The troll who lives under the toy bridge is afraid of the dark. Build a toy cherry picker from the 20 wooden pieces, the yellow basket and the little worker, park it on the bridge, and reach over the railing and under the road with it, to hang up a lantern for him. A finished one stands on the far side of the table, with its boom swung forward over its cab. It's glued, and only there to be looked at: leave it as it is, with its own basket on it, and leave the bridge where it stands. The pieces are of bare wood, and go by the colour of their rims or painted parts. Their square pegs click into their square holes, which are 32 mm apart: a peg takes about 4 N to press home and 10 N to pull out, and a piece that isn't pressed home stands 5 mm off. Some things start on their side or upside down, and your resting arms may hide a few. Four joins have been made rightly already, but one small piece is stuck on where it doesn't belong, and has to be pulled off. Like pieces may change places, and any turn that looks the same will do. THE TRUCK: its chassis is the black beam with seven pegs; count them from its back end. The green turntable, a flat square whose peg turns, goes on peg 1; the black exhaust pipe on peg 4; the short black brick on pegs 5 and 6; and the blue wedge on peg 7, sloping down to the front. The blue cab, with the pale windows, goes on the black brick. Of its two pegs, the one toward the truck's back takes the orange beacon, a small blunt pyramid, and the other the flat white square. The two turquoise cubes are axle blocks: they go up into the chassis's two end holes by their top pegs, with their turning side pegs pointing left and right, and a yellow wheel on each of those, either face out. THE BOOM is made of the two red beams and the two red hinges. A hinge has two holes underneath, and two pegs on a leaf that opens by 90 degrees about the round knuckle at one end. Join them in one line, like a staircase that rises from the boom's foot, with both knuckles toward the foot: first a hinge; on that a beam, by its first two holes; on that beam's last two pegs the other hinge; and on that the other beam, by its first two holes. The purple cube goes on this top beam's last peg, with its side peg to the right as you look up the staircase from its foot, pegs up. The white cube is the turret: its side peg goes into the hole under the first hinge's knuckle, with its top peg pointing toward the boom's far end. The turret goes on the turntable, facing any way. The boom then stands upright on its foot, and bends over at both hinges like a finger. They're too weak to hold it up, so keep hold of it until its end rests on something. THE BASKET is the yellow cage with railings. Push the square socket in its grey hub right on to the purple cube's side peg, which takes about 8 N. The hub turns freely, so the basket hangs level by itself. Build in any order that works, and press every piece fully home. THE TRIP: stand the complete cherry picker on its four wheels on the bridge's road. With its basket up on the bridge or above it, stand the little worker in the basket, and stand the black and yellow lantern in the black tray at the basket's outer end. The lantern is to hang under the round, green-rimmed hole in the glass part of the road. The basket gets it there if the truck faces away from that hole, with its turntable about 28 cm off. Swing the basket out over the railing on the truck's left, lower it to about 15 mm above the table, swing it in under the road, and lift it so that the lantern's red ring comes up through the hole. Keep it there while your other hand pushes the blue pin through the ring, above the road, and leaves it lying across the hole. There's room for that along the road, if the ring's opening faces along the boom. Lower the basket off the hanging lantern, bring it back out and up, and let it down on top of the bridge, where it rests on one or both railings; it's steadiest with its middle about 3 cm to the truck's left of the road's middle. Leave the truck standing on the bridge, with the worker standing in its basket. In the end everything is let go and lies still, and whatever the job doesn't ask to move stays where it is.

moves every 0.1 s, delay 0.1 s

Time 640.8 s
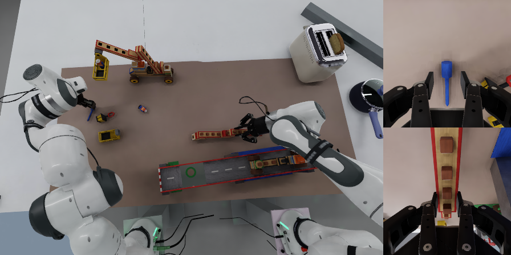C577 R555707293440580496505498400031e631600196 L367723330501600500596499472043e425629228

R489511505502498500490
R489508505503497501490
R489506505503497501490
R489504505503497500490
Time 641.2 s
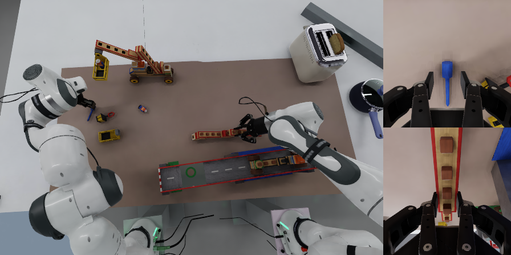C577 R555709293440580496505498400031e630600197 L367723330501600500596499472043e425629228

R489504504503497500490
R489504504503497500490
R489504504502497500490
R490503504
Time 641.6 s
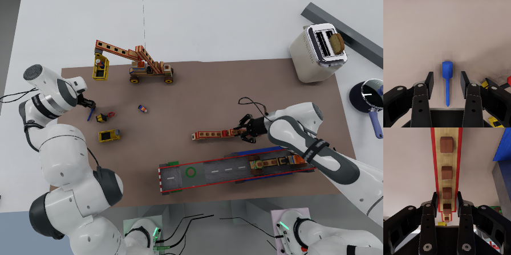C577 R554710293440580496506499400031e630600198 L367723330501600500596500472043e425629228

R492502505
R495500506
R497499505
R499498503
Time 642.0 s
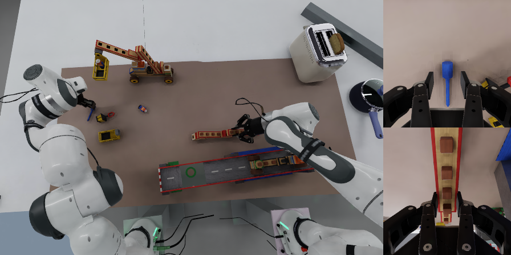C577 R552711293440580496507500400031e629601199 L367723330501600500596500472043e425629228

hold
hold
R502499499
R502499498
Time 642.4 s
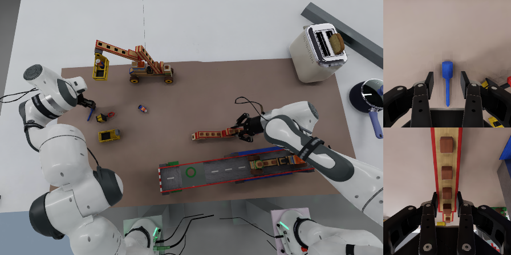C577 R552710294440580496508500400031e629601200 L367723330501600500596500472043e425629228

R502500498
R502500498
R502500498
R502500498
R502500498
R502500498
R502500498
R502500499
R502499499
R502499499
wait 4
R500501499
R500502498
R500502498
R500503498
R499503499
R499503499
R499503499
R499503499
R499503499
R499502499
R498502500
R498501500
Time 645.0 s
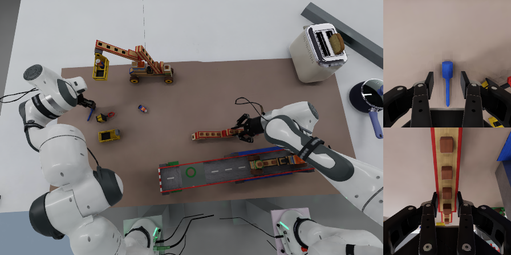C577 R552711293440580495508500400031e629601200 L367723330501600500596500473043e425629228

R498501501
hold
R499501502
hold
R500501502
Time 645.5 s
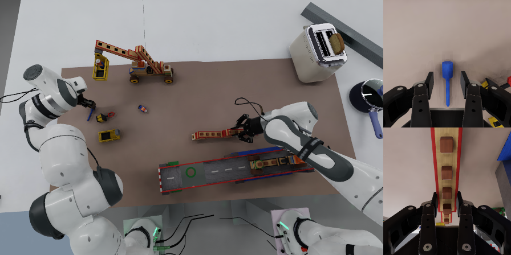C577 R552711293440580495508500400031e629601200 L367723330501600500596500473043e425629228

R499502502
R499502501
R499502501
hold
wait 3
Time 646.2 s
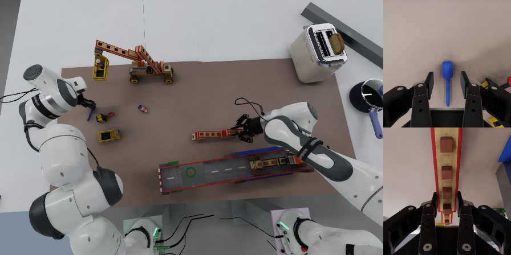C577 R552712294440580496508500400031e629601200 L367723330501600500596500473043e425629228

hold
R499499501
R499498501
R499498501
R499498501
R499498501
R499498501
R499498501
hold
R499499500
hold
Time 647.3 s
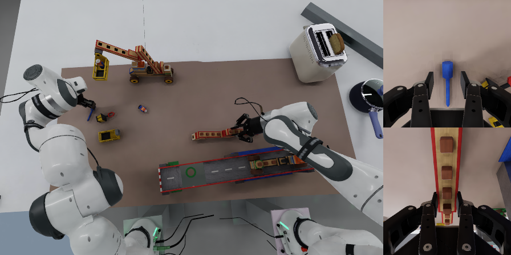C577 R552712294440580496508500400031e629601200 L367723330501600500596500473043e425629228

R499500500
R499501500
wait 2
R499502500
R499502500
R499502500
R500502500
R500502500
hold
R500502500
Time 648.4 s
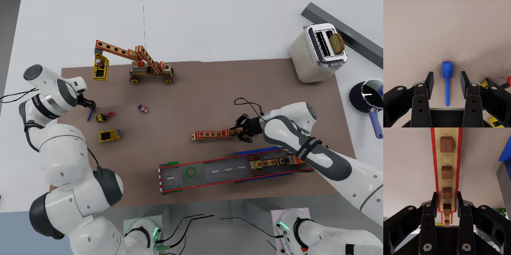C577 R551712294440580495507500400031e629602201 L367723330501600500596500473043e425629228

R500502500
R500502499
R500503499
R500503499
R500502498
R500502498
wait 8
R501500499
R501500499
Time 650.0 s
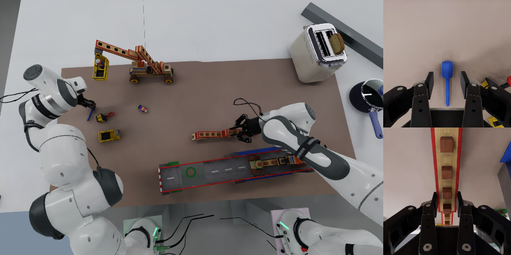C577 R551713294440580496507500400031e629602201 L367723330501600500596500473043e425629228

R501500499
R501500499
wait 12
R501501499
R500503499
R499506498
R499509498499500499490
R498511497
R497514496
R497517495
R497519494498499498490
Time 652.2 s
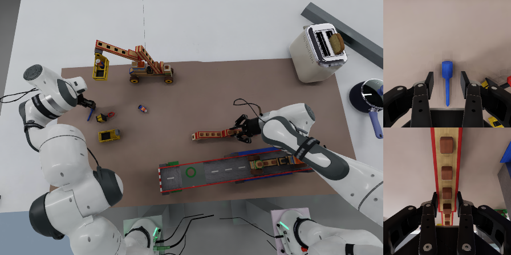C577 R551713293440580496507500400031e628602201 L367723330501600500596500473043e425629228

R496521493498498498490
R496522492498498498490
R496523492497498498490
R496524492497498498490
R496524492497498498490
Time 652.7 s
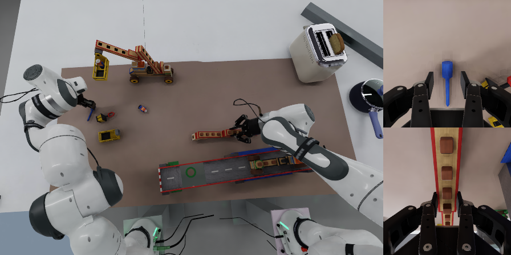C577 R551714294440580497507501400031e628602201 L367723330501600500596500473043e425629228

R496524492497498498490
R496524492497498498490
R496524492497498498490
R497519494498498498490
R498513496498499499490
R499509497
R499505499499499499490
R499505499
R499505499
R499505499
R499505499
R499505499
R499505499
R499505499
R499505499
R499505499
R499505499
R498509497499499498490
R497513495499499496490
R496517494499499495490
R496521492498499495490
R495524491498498495490
R495527490497498495490
R495529489496498495490
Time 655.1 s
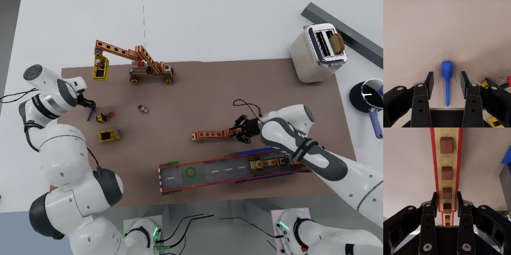C577 R550714293441580497506502400031e628602201 L367723330501600500596500473043e425629228

R495530488496498495490
R495530489496498495490
R495531488496498495490
R495531488496498495490
R495531488496498495490
R495531488496498495490
R495531488496498495490
R496523491496498495490
R498516495497499496490
R499511497498499497490
R499505499499500497490
R500505499499500497490
R500504499499500497490
R500504499499500497490
R500504499499500497490
R500504499499500497490
R500504499499500497490
R500504499499500497490
R500504499
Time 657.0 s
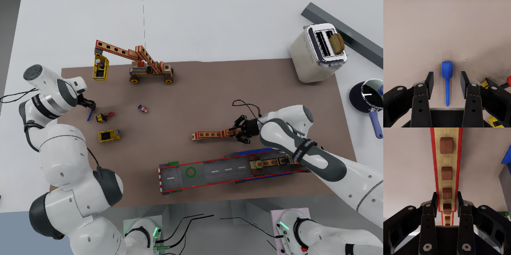C577 R550715293441581497506501400031e628602201 L367723330501600500596500473043e425629228

R500504500
R500504500
R500504500499499498516
R500504500499499498516
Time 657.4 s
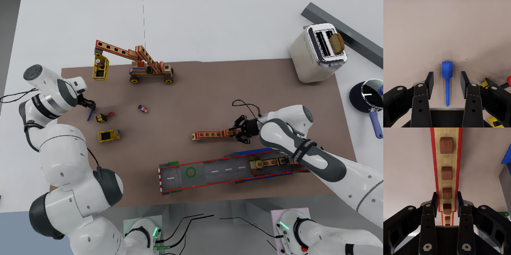C577 R550715293441581497506501400031e628602201 L367723330501600500596500473043e425629228

R500504500499499498516
R499503500499499499512
R498500503
R499498504
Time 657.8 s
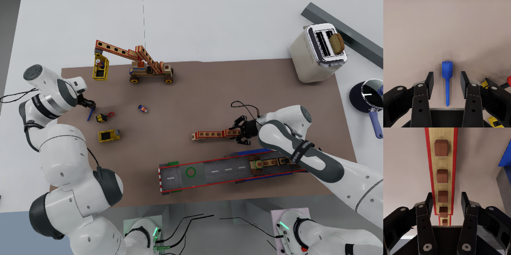C577 R550716292443582496507500400047e628602201 L367723330501600500596500473043e425629228

R499497505
R499497504
R498497503
R497498502
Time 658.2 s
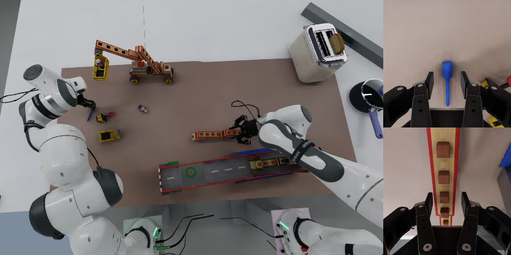C577 R551716293443582496507500400047e628602201 L367723330501600500596500473043e425629228

R498499501
hold
hold
hold
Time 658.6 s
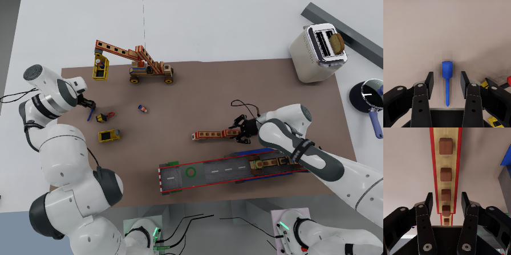C577 R550715293443582496507500400047e628602202 L367723330501600500596500473043e425629228

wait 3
L501504500499499500500
L502508501
L502508501
L501511501
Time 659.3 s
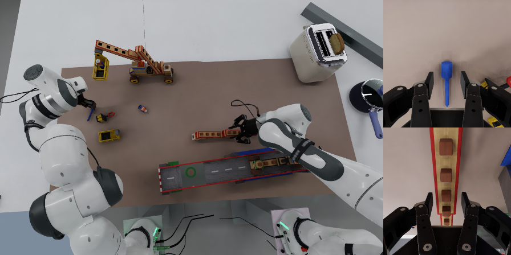C577 R550716293443582496507500400047e628602202 L367723330501600500596499473043e425629228

L500513501
L499515502
L499516503500499501500
L498514503
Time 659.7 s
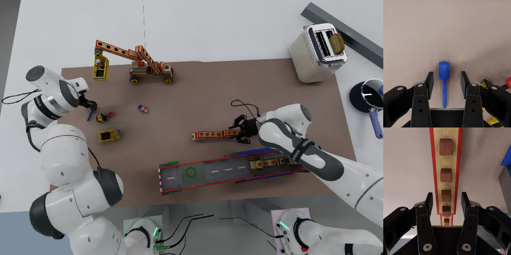C577 R550716293443582496507500400047e628602202 L368725329501600500596499473043e425629228

L498513504
L497513504
L497511504
L497510504
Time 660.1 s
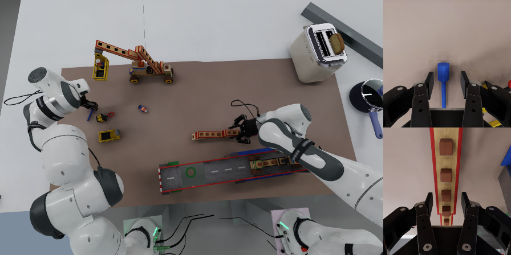C577 R550716293443582496507500400047e628602202 L368727329501600500596499474043e425629228

L498509505
L498509505
L498508505
L498508505
L498505504
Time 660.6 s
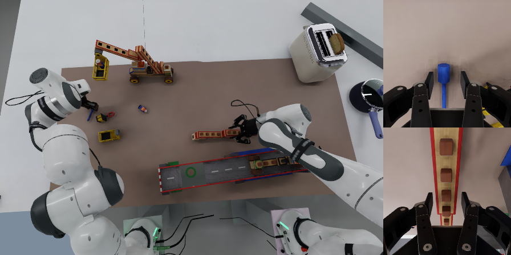C577 R550716293443582496507500400047e628602202 L368728329501600500597499474043e425630229

L498502504
L499499504
L499497503
L499498501
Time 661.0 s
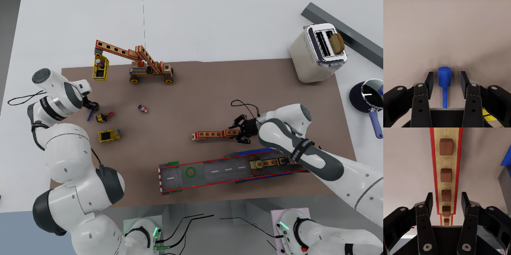C577 R550716293443582496507500400047e628602202 L368730330500600500597500474043e425631230

hold
hold
hold
hold
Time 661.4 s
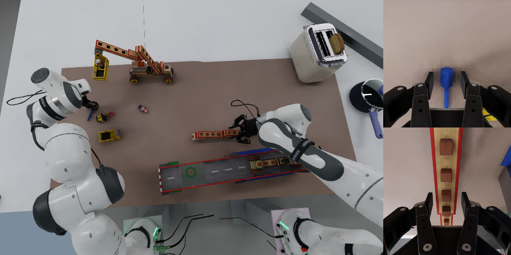C577 R550716293443582496507500400047e628602202 L367729331500600500597500474043e425631230

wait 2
L501499499499500500460
L501499499499500500460
L500499500499500500460
L500500500500500500475
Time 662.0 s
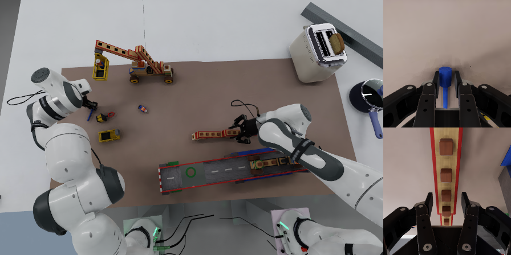C577 R550716293443582496507500400047e628602202 L368729330500600499597499474021e425631230

L499500500500500500482
L499501500500500500482
L499500500500500500482
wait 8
R500494500 L500494500
R500488500 L500488500
R500474500 L501474499500499500490
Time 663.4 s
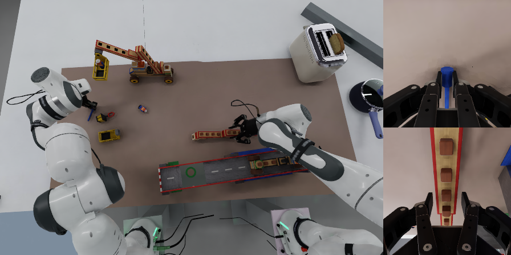C577 R550715293443582496507500400047e628602202 L368729330500600499597500474017e425631230

R501462500 L503462497500497500490
R508461502500497499500 L511454490500493500490
R517466503500494498500 L519450484500489500490
R519477504500494497500 L522457481500489500490
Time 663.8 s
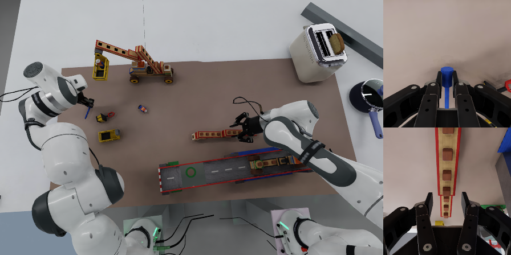C577 R550706293441581495510501400047e629601198 L368721331500600500598500478017e425630229

R529489507500489497510 L528463473499485500490
R536498510501484496510 L532470465499482500490
R533503510501484496510 L529479465498484501490
R537506514501483497500 L532485461498483501490
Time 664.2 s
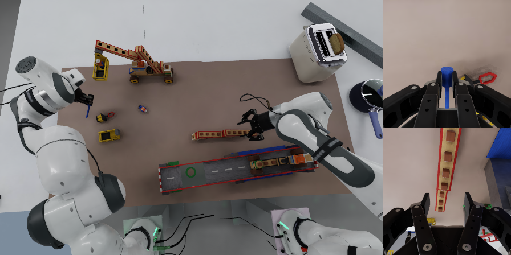C577 R559700293443581489521502402057e632600196 L374710329501600501600499494017e429624224

R538509516501480497500 L533490460499481501490
R532511516500482497500 L528494464499484501490
R534512519500481496500 L530496463500483501490
R537512520500480496500 L532497462500482502490
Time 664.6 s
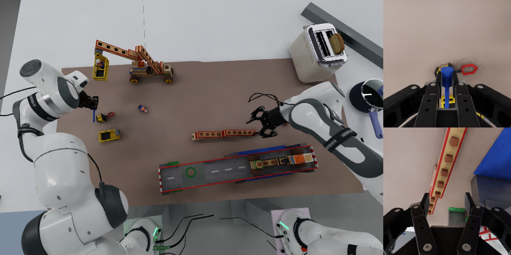C577 R569699295446582482536503407057e633600198 L381707323502600499599498511017e433617218

R532512518500482496500 L528498466500484502490
R535512520500481496500 L531498464501484501490
R539513520501479496500 L533498463501482501490
R533513518501482496500 L528498466501485501490
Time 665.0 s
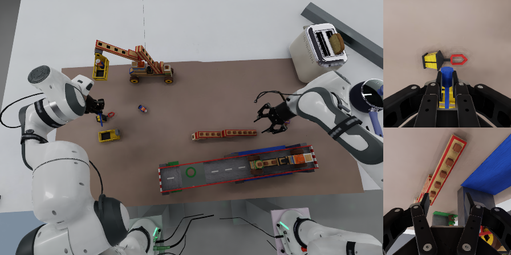C577 R581700298452583472555503416057e635603205 L390706317501600498595499531017e436612211

R536515519500481497500 L531497464501484501490
R540517519500480496500 L533497463501483501490
R535517518500482496500 L530498466501485501490
R538518520500481496500 L532498465502484501490
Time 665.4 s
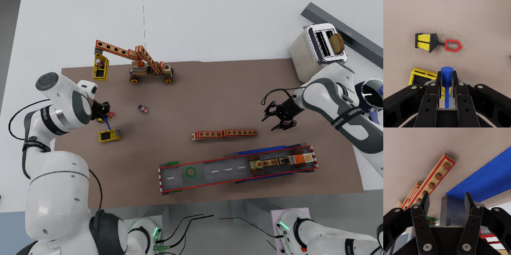C577 R592701300459584465570504428057e636605211 L397706310501600498587500549017e437607203

R540520520500480496500 L534499464502483501490
R535518519500482496500 L530499467502485501490
R538519520500481496500 L533500466502485501490
R541520520501479496500 L534500465502484501490
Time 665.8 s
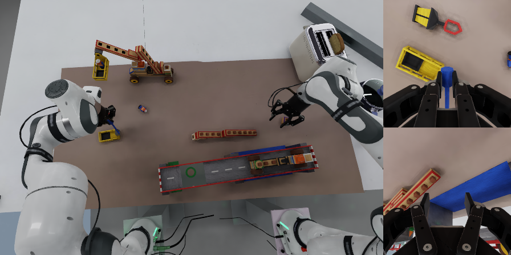C577 R603704303467585459582503442057e637609218 L405706304501600498576501565017e437604195

R536518519501482496500 L531500468502486501490
R539519520500481497500 L534505467503485500490
R542519520500480496500 L536509466503484500490
R537518518500482496500 L533510468503486500490
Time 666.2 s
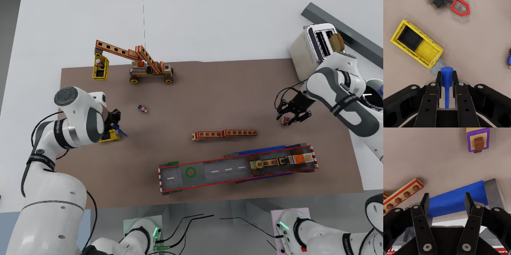C577 R615707305477586455591503459057e638612223 L412707298501600497562502578017e435601189

R534521518500484496500 L535514467503485501490
R531524517500485496500 L537517466503484501490
R526523515500487497500 L533516469503487501490
R519522513500491497500 L535518468503486501490
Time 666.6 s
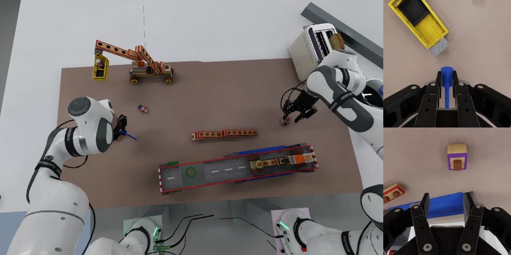C577 R624711308485586452597503474057e639615227 L420712292501600497546502589017e433600183

R513520512500494497500 L534519467503486501490
R509518511500495496500 L530516470503488501490
R507514510501497496500 L527517472504490500490
R505512510501497497500 L523515476504493500490
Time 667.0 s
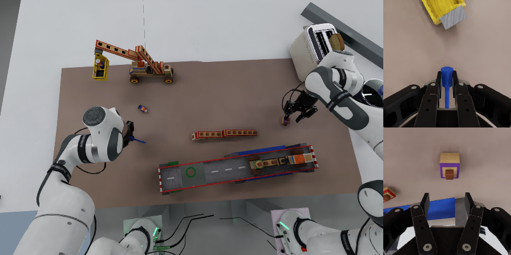C577 R627714309487586451598503479057e640617229 L427718286501600497530503595017e433599181

R504511510501498497500 L520514478504494501490
R504511510501498497500 L517509482503497501490
R504511510501498496500 L514508485503500501490
R503510510501499497500 L511507487503502501490
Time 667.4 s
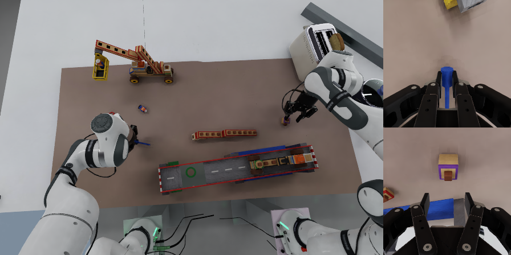C577 R628714309488586451598502480057e640617230 L431724283501600497521503598017e433599180

R500508508 L509508489503502501490
R498505505 L508507490503502501490
R498501502 L508507491503502501490
R498499500 L508509491503503501490
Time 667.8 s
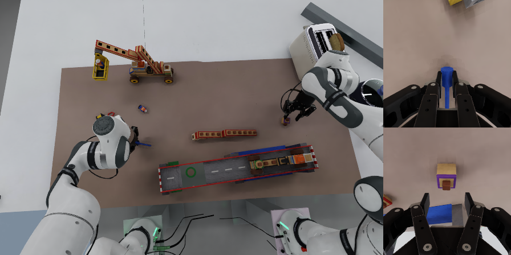C577 R629717311490587451598501481057e640619232 L431725282501600498520502598017e433599180

R499497499 L508507492502503501490
R500498498 L508508492502503501490
R500498498 L508508493502503501490
R501498497 L507508494502503501490
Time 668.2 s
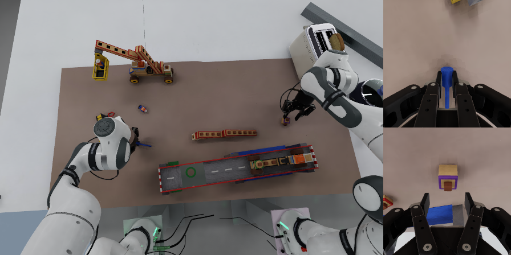C577 R628717312491587451598500482057e640620232 L431727281501600498520501598017e433599180

R501498497 L507508494502503501490
R501498497 L507507494502503501490
R501498497 L507506495502503501490
R501498497 L507506495502503501490
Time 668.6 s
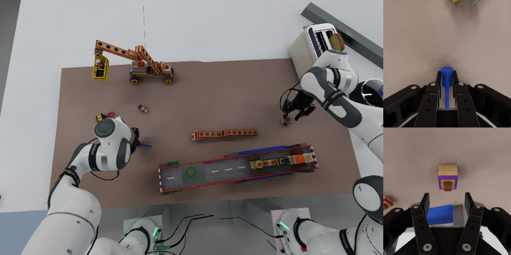C577 R628717312491587451598500481057e640620232 L431727281501600499520501598017e433599180

R501498497 L507506495502503501490
R501499497 L507505495
R501499497 L505502495
R501500497 L502499497
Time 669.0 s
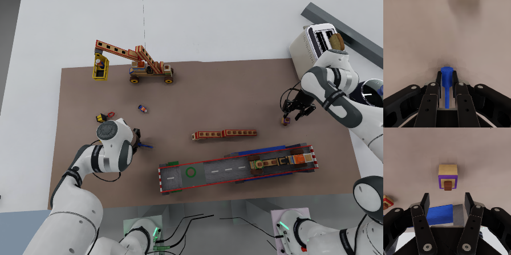C577 R628717312491587452598500481057e640619232 L433729280501600500522500598017e434599180

R500501497 L500497499
R500501498 L500497499
R500501499 L500497498
R500500500 L500497498
